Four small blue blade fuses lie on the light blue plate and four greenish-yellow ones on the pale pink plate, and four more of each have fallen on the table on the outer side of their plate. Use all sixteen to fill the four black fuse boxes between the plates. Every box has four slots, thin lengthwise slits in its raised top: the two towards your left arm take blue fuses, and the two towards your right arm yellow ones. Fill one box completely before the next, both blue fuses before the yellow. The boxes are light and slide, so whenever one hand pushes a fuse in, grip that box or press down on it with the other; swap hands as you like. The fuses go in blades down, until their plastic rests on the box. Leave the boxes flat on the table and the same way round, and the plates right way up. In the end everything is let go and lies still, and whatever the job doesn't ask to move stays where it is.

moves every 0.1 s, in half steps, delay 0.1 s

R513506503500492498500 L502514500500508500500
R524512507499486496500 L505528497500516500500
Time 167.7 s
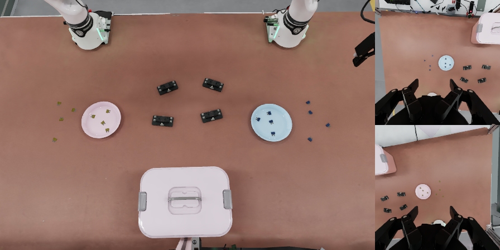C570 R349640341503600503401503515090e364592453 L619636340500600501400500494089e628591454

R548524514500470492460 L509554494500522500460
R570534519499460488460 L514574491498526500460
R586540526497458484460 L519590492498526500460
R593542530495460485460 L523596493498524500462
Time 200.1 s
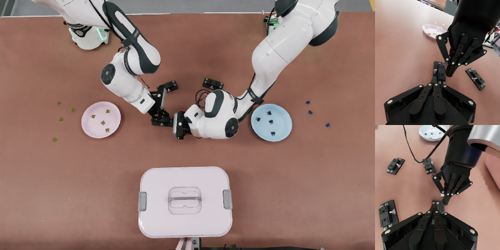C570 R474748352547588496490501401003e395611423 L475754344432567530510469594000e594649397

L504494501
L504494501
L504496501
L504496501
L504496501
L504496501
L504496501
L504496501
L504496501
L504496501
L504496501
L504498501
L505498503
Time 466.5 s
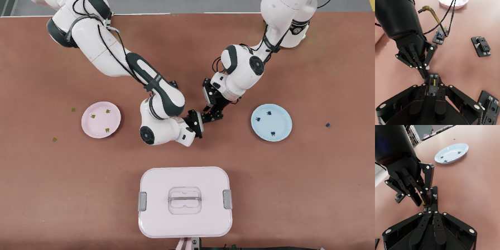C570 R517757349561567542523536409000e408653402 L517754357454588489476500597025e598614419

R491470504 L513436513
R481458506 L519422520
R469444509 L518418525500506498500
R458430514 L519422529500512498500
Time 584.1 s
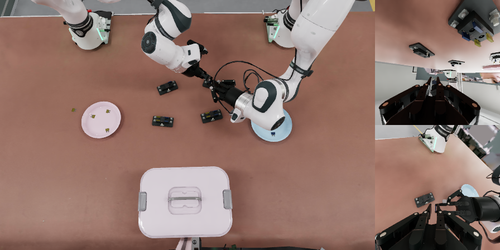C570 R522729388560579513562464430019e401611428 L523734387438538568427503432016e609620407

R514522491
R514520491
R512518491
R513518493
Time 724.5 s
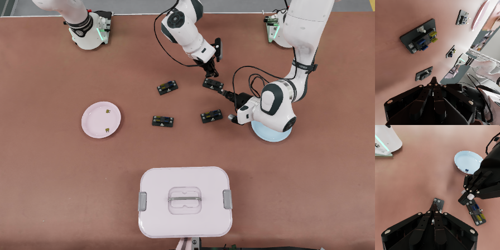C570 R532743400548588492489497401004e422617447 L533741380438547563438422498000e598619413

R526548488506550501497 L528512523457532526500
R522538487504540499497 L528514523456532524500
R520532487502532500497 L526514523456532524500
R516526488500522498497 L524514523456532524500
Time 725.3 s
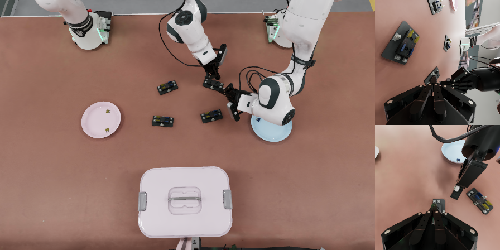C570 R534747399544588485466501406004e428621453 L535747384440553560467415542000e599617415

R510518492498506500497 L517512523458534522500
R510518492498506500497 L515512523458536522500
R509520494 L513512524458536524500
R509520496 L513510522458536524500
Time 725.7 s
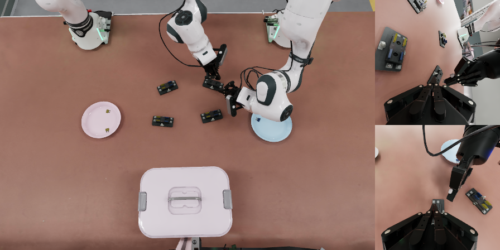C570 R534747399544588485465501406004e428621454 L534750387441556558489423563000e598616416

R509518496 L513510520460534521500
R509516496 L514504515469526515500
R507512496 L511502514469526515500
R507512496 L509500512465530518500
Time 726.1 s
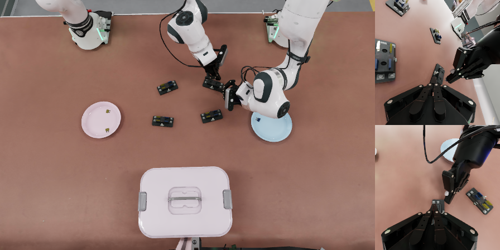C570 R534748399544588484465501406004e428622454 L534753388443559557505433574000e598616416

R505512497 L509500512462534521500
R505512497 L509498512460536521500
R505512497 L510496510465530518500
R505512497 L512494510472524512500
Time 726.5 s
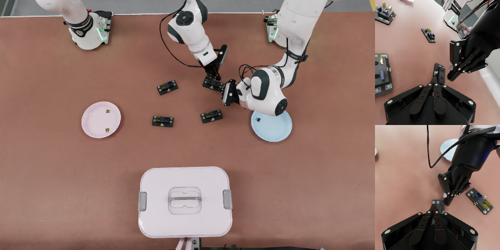C570 R534748398544588484465501406004e429622454 L533755389444562556526449582000e598615417

R505512497 L516492507481516506500
R506512499 L515490505486510503500
R504510499 L517490504490506500500
R504506499 L515492505492504500500
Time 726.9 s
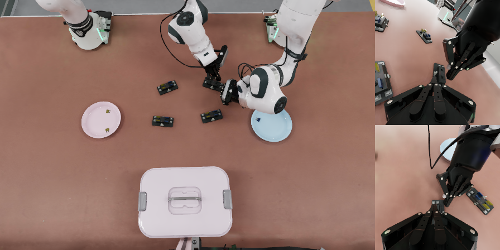C570 R535749398544589484464501407004e429623454 L533755390445563555532455583000e598615417

L515492505493504497500
L513492505493504497500
L513492505493504497500
L513492505493504497500
L515492505493504497500
L515492505493504497500
L515492505493504497500
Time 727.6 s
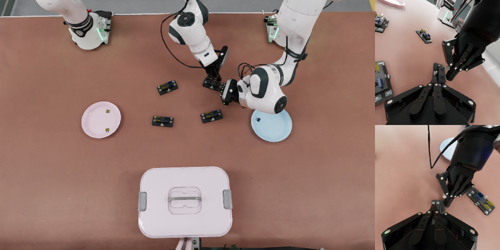C570 R535749398544588484464501407004e430623454 L533755390445563555533456584000e599614418

L513490505495504497500
L512492506
L507494503
L504500501
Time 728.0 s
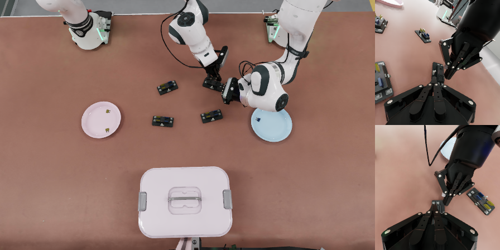C570 R535749398544588484463501407004e430623454 L534753390446564554533458584000e600613419

L504502501
L502504502
L502504502
hold
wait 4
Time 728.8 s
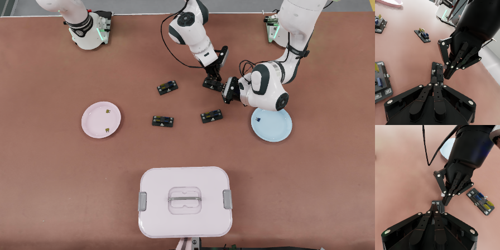C570 R535749398544588483463500407004e430623454 L535753390446565554534458584000e600612419

hold
hold
hold
hold
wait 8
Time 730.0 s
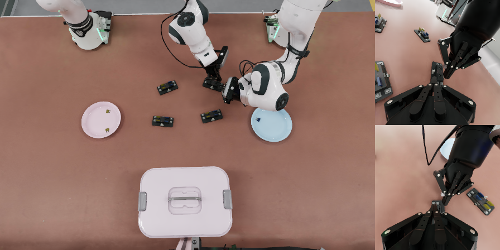C570 R535749398544588483463500407004e430623454 L535753390446565554533457584000e600612419

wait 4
R498502500 L500510500
R498506500 L500518502
R498508500 L500522502
R500508500 L500524502
R500508502 L498524500
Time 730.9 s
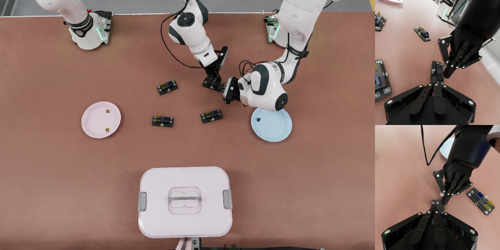C570 R535750398544588483463500407004e430624454 L535755391447565554533457584000e599613419

R500506502 L498522498
R502506502 L495518497
R503506503 L495516495
R503504503 L495512495
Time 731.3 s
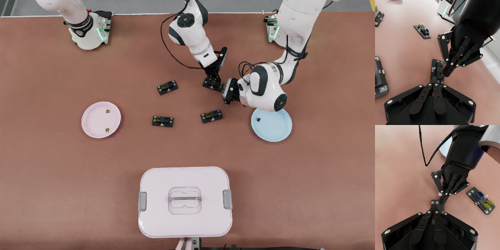C570 R535751398543588483463500407004e430624454 L536757392448566555532456584000e599614418

R505504503 L494510493
R505504503 L495510495
R505504503 L495508495
R505504503 L495508495
R505506503 L495508495
R505506503 L495506495
R503508503 L495506495
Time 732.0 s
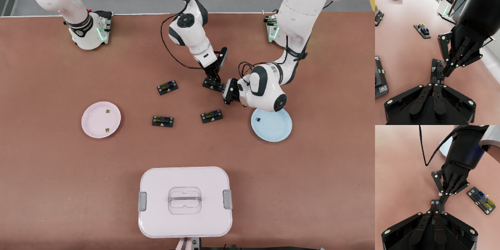C570 R535751398543588482463500407004e431624454 L536757392448565555532456584000e599614418

R502508502 L495506495
R502508502 L495506495
R503508503 L495506495
R503508505 L495504495
R504508507 L495504497
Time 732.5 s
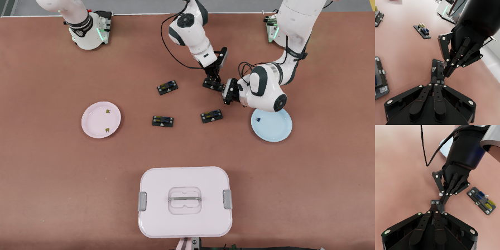C570 R535751398544588482463500407004e431625454 L535757391447565554533457584000e599614418

R504508507 L495504497
R503508503 L496504499
R502506500 L498504498
R501506496 L498504498
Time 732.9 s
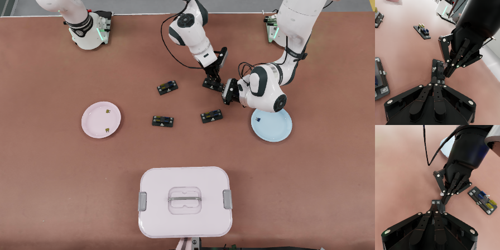C570 R535752399544588482463500407004e431625454 L535757391447565554534457584000e599614417

R501506494 L498504498
R501508496 L498504498
R502510498 L498504498
R503510497 L498504498
R503510497 L498504500
R503506497 L500504500
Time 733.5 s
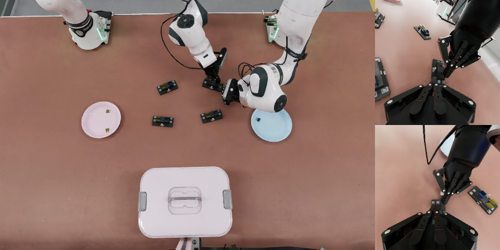C570 R535753398543588482463499407004e431625454 L535757391446565554534457584000e599615417

R503506497 L500504500
R503506497 L500504500
R503506497 L500504500
R503506497 L500504500
R503506497 L500504500
R503506497 L500504500
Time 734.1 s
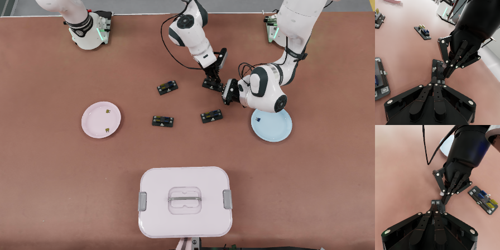C570 R535753398544588483463500407004e431625454 L535757391446565554534457584000e599615417

R502506500 L500504500
R502506500 L500504500
R502506500 L500504500
R502506500 L500504500
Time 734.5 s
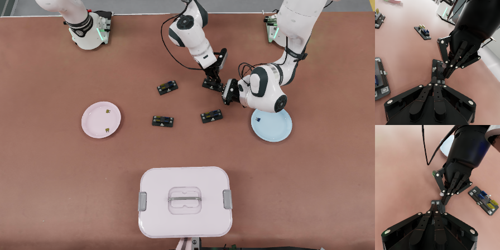C570 R535753398544588483463501407004e431625453 L535757391446565554534457584000e599615417

R502506500 L500504500
R502506500 L500504500
R502498500500500500522 L500504500
R500492500500500500522 L500504500
R500490502500500500522 L500504500
R502486500500500500509 L500504500
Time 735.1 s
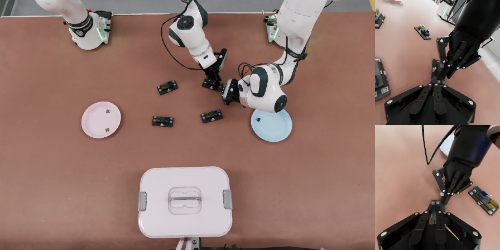C570 R535754398544588483463500407025e431626453 L535757391446565554534457584000e599615417

R502476502 L500500500
R502470502 L500496500
R498460502 L500488500
R495450503 L500482500
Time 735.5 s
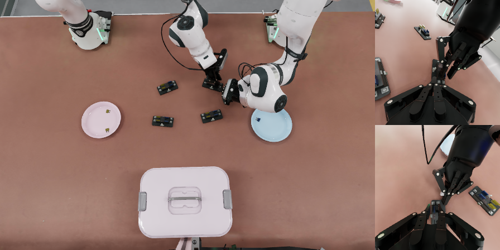C570 R535754398544588483463500407025e431626453 L535757391446565554534457584000e599615417

R487434507 L509470502
R482420510 L519458504
R481422515498492500500 L530444508
R477432517498486500500 L539430510
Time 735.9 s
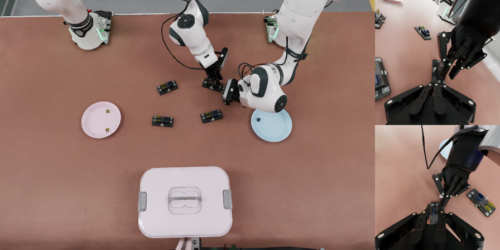C570 R536750397545588483464500407025e430624453 L535757390446565554533458584000e599614417

R473440516495472503493 L540420512
R471446515492462502493 L540416514
R469440509490456502494 L550410505490506490528
R466434505490454500500 L558406493478510482528
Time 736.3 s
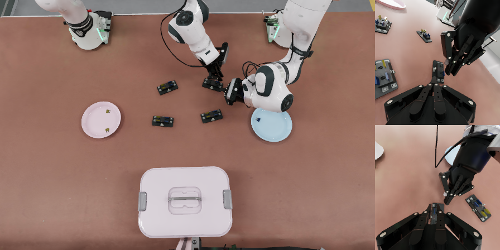C570 R537745398547587486476498403018e427621452 L538752388445564553533459585001e602611420

R464430502490456500500 L569410478472510477527
R462432504490458500500 L577414468470510474515
R461438509490464500500 L575426471472508476500
R461444509490466500500 L579444468474506477500
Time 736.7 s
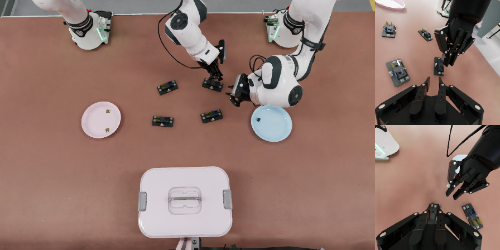C570 R535738395551586493498493400019e421617444 L546742379453576545535469588028e607604426

R459448509488466501500 L582460463474506477500
R458450505488466501500 L585470458476508475500
R461458507490474502500 L564474475483506479500
R460460505492474500500 L561478472483504481500
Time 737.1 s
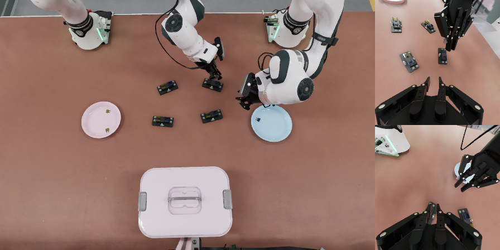C570 R534735394553585496511489401019e417615440 L555740372461584538536476590028e610602430

R458460505490472500500 L563482463479506480500
R456458504489470498500 L573486451476506477500
R459462507492478500500 L558482466482504482500
R458464505492478500500 L556488465482504482500
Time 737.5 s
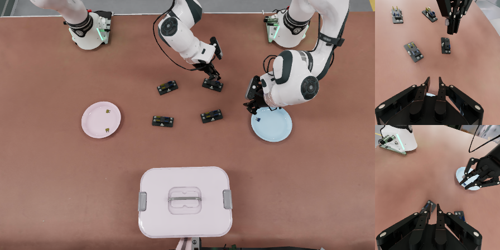C570 R532732391555583500524484404019e412614435 L565742364469590530538483591028e611601430

R456464506490474500500 L559498460481506480500
R456464506489470498500 L565506453479506478500
R454466504489470496500 L564520455476508477500
R456468504489470496500 L557528463478508476500
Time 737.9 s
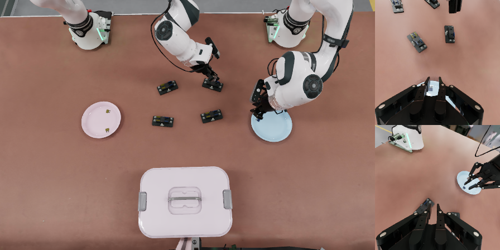C570 R530731390557582503534480408019e409613432 L571743357476594523541489591028e611602429

R457472508489472498500 L545528473478508476500
R464476512490478500500 L533520484483504481500
R467480516490480500500 L525514492483504481500
R469482517489480498500 L520510498483504481500
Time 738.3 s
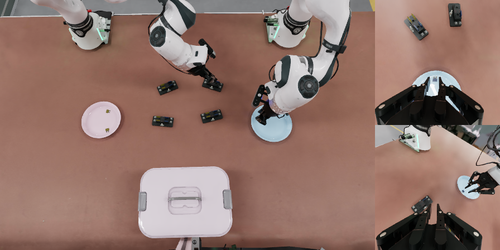C570 R527729387559581506545474414019e405613428 L577750351485598514544494590028e609604427

R471482519491480498500 L516506500483504481500
R471484515492482500500 L513504503486504483500
R472488512494484499500 L511502504486504485500
R474490514494488501500 L511496504489502488500
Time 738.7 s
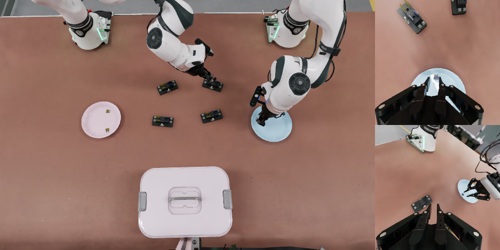C570 R526727387560580508551470420019e402612427 L579753350492599508546496588028e607605426

R477492515491480498500 L512496506489500488500
R479494517488472494500 L512498506487502489500
R479494517489474496500 L510494508489500488500
R481498515493482497500 L506492509492500492500
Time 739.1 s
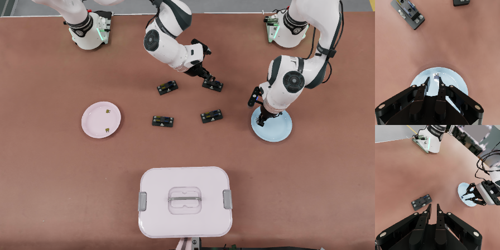C570 R525726387561578511559464428019e400612425 L580756349497600503548498587028e605606426

R485500516496492501500 L504486509494498493500
R488500519 L506484507495498495500
R488500521 L508482506495498495500
R488500521 L508482506495498497500
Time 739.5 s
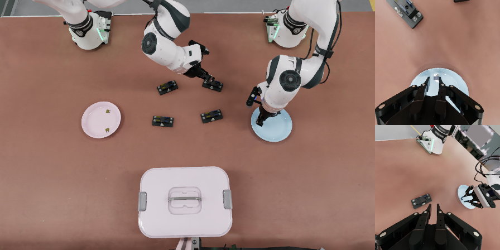C570 R524726386562578512561463430019e398612423 L579757349498600503549498587028e604606426

R488500519 L506482509
R487500517 L506482509
R487500517 L506482509
R487500517 L504482509
R487500517 L504482509
R487500515 L504482509
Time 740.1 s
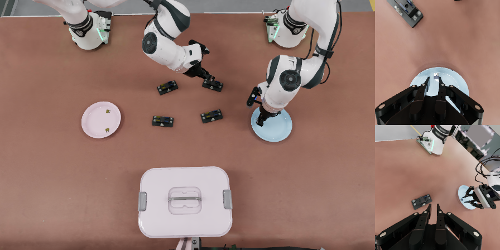C570 R524726388562578513561463430019e398612423 L580757349499600502549499587028e604606426

R488498509 L504480509
R488494503 L504480509
R489492498 L502480510
R489492498 L502480510
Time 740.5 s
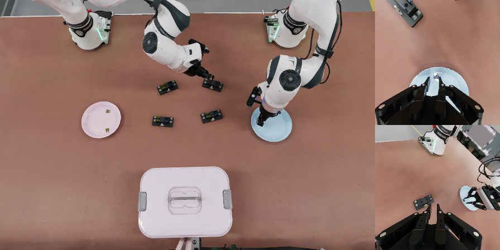C570 R524727389561578514562464430019e398612423 L580757349499600502549499587028e604606426

R489492498 L502480510
R489492498 L502480510
R489492498 L502480510
R491490498 L500480510
R492490500 L500482510
R492492500 L502486508
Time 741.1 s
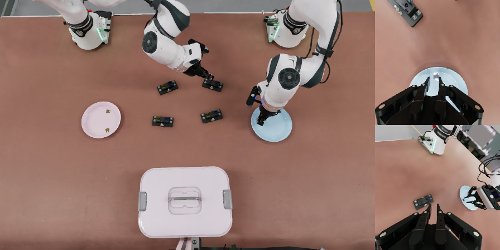C570 R523727389561578513562463430019e398612424 L580755350500600501548499588028e605605427

R492494500 L503494503
R494496499
R494496499
R494494499
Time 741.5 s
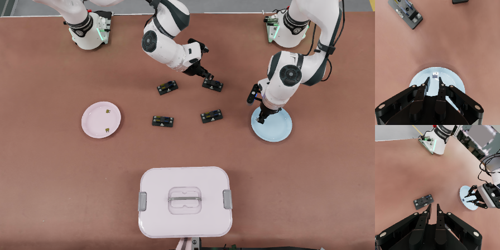C570 R523727389561578513562463431019e398612424 L580754350499600501548500588028e605604429

R496494499
R496494499
R496494499
R496494499
R496496499
R496496499
R494498499
R496498499
R496500499
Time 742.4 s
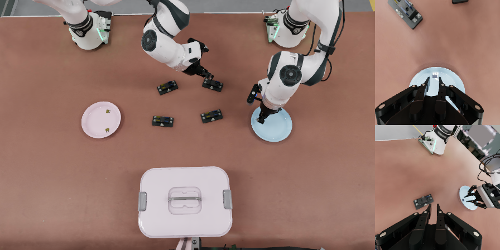C570 R523726389561578512562463431019e398611425 L580754350499600501548500588028e605604428

hold
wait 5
L497500497
L497498497
hold
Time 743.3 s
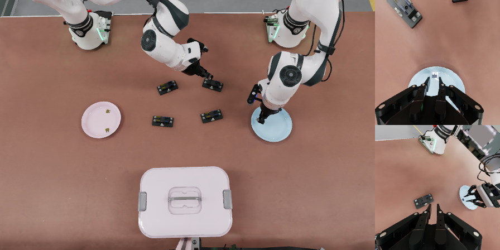C570 R523726389561578512562463431019e398611425 L581754350500600501548499588028e605604428

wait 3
L497510505
L497516507
L497520507
L497522505
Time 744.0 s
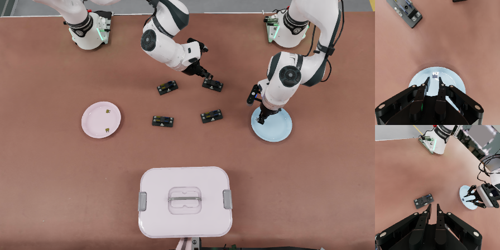C570 R522726389561578512562463431019e398611425 L580755350500600501548499588028e605604428

L497520505
L497516503
L497512503
L496508501
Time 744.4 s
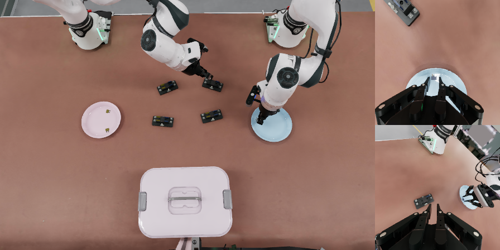C570 R522726389561578512562463431019e398611425 L581758351501600501548499588028e604606426

L496506501
L494506501
L494504501
L494504501
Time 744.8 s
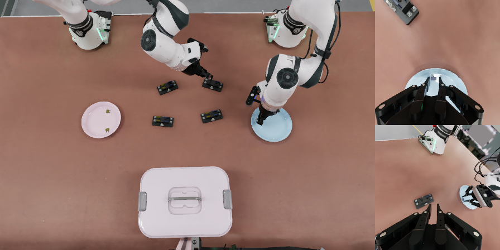C570 R522726389561578512562463431019e398611425 L581759351501600501548499588028e604606426

L494504501
L494506501
L494506501
L494506499
L494506499
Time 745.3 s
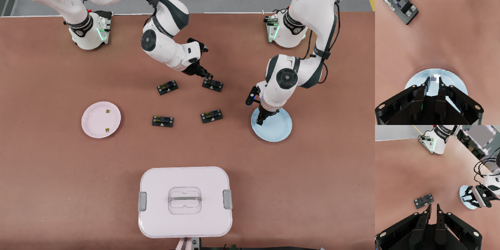C570 R522726389561578512562463431019e398611425 L581760351501600501548499587028e603607425

L494504499
L494502501
L494502501
L494500501
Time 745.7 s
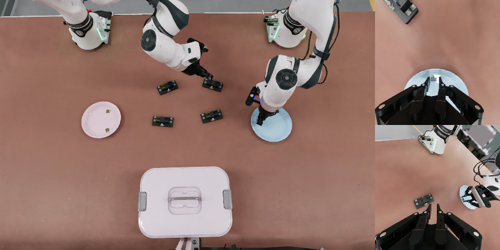C570 R522726389561578512562463431019e398611425 L581760351501600501548499587028e603607425

L494500501
L494500501
L494500501
L494500501
L494502501
L496500501
L497500503
L497500503
L497500503
L497500503500500502472
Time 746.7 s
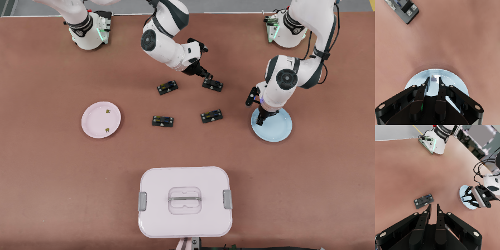C570 R522726389561578512562463431019e398611425 L580760351501600501548499588028e603607425

L497500503500500502472
L497500503500500502473
L497502503500502502484
L498502502500502500484
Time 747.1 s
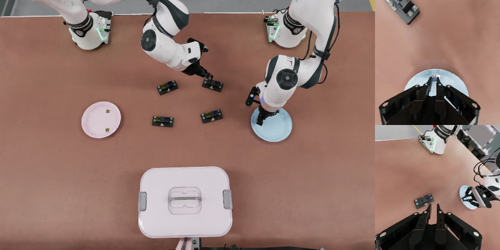C570 R522726389561578512562463431019e398611425 L580760351500600501547499588016e603607425

L500502502500502500484
L502496502
L504492501
L506492501
L508490500
L513490501
L516492500
L521492501
L523494503
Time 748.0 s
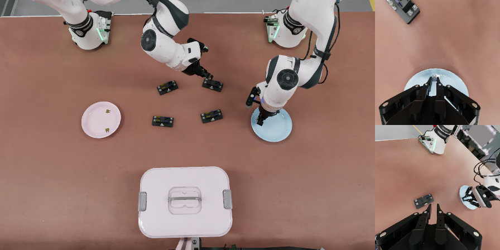C570 R522726389561579512562463431019e398611425 L581760350500600501547499588016e604607425

L524496505
L524498505
L518498508
L516498509
